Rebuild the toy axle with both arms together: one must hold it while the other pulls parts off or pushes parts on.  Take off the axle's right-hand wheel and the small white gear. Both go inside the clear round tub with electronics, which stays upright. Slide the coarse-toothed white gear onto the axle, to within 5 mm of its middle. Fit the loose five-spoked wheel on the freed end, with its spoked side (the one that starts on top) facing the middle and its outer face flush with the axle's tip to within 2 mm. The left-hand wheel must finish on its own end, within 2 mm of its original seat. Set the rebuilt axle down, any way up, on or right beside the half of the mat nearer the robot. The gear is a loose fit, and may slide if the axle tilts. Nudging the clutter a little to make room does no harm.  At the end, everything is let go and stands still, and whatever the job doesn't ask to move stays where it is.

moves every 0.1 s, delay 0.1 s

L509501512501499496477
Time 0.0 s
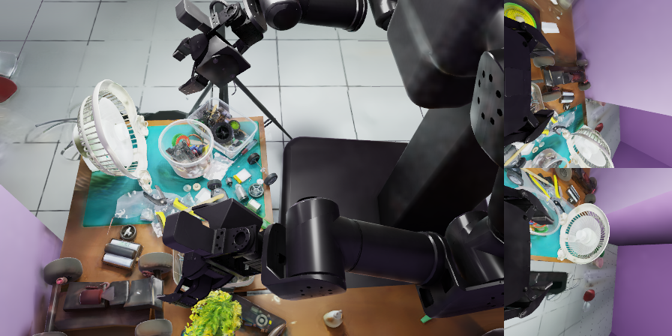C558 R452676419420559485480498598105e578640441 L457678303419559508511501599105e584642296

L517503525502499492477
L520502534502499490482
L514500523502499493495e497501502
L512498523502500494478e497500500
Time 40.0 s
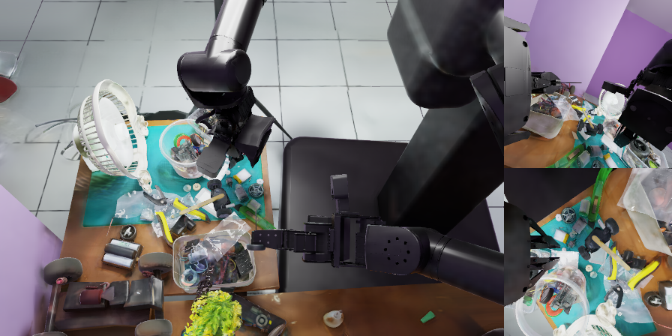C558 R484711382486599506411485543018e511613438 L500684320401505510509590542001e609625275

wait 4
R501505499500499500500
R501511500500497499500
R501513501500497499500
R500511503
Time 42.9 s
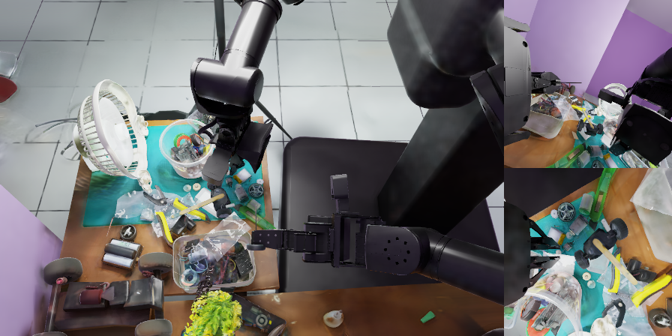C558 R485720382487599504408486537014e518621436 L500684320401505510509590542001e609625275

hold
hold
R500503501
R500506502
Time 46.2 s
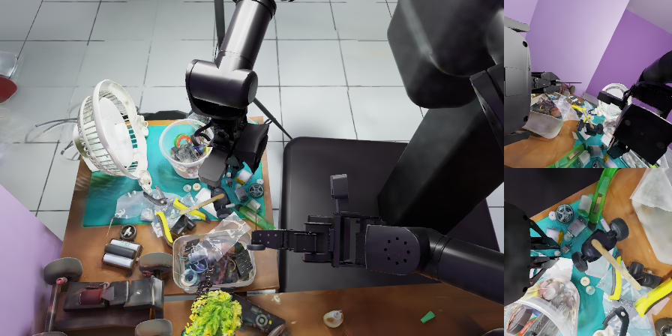C558 R486722381494600501407494537014e515618435 L500684320401505510509590542001e609625275

R506504502
R506504502
R506504502
R506504502
R506504502
R506504502
R506504502
R506504502
R504503501
R502502500502500498500
R502503500502500498486
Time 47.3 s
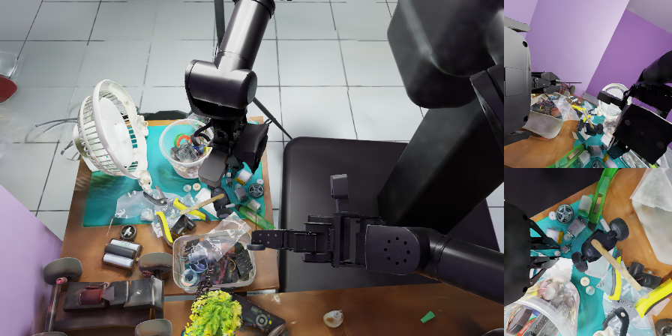C558 R486722381495600501407495537014e515618435 L500684320401505510509590542001e609625275

R502503500501499499486
R503503501500499500491
R503503501500500500492
R503503501500500499492
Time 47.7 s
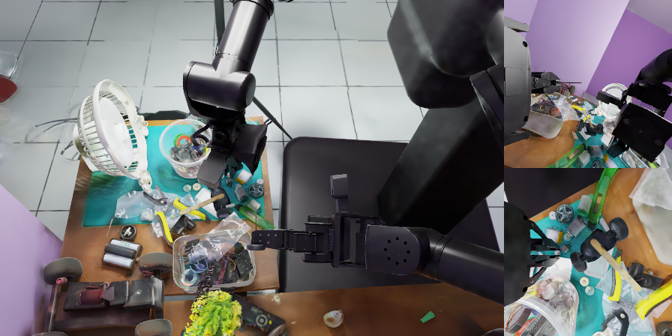C558 R486722381495600502407495537009e514617434 L500684320401505510509590542001e609625275

R503503501
R503503501
R503503501
R503503501
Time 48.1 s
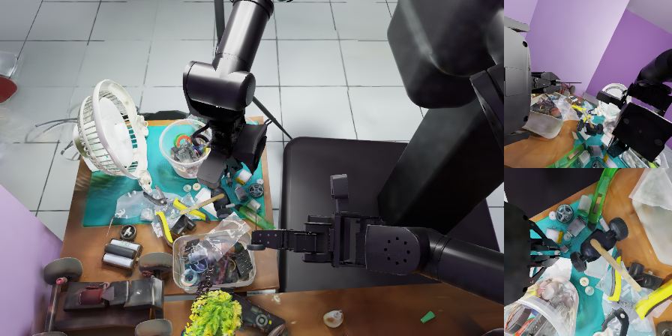C558 R486722381496600502407495537009e514617434 L500684320401505510509590542001e609625275

R503503501
R503503501500500500494
R502503501500500500495
R502503502
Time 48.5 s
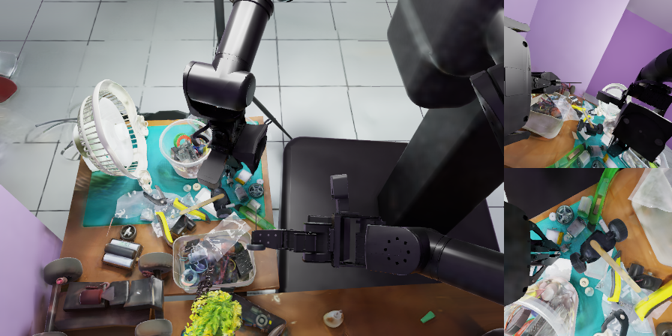C558 R486722381496600502407496537004e514617434 L500684320401505510509590542001e609625275

R502503502
R502503502
R502503502
R502503502
R502503502
R502501502501500500514
R501499502501500500506
R501500502500500500513
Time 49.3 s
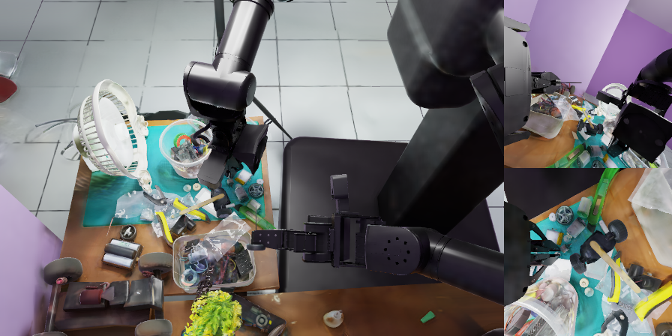C558 R486722381496600502407496537007e514617434 L500684320401505510509590542001e609625275

R500500502500500500510
R500500502500500500508
hold
hold
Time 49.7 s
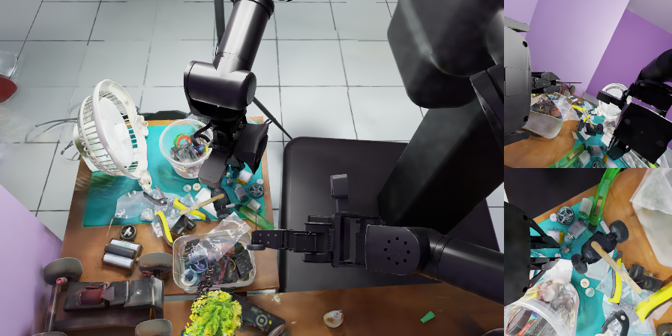C558 R487722381496600502407496536018e514617434 L500684320401505510509590542001e609625275

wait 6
R500499499
R499498498
R499498499
R499498498
R499499498500500501511
R499499499500500501511
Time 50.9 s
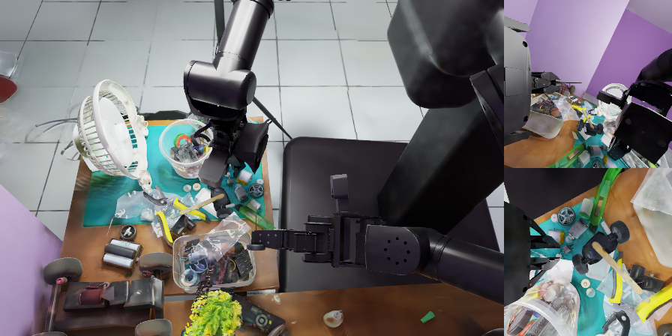C558 R487722381496600502407496536020e514617434 L500684320401505510509590542001e609625275

R500499499500500500508
hold
hold
hold
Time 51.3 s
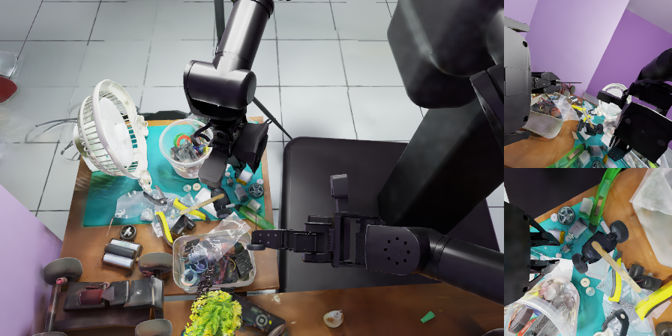C558 R486721381496600502407495536029e514617434 L500684320401505510509590542001e609625275

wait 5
R500502500
R499504500
R499505500
R500505500
R500506500
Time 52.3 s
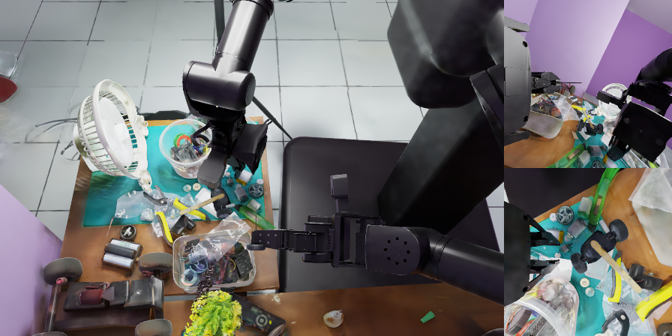C558 R486722381497600502407496537030e514617434 L500684320401505510509590542001e609625275

R500507500
R500507500500500501495
R500507500500500501495
R500507500
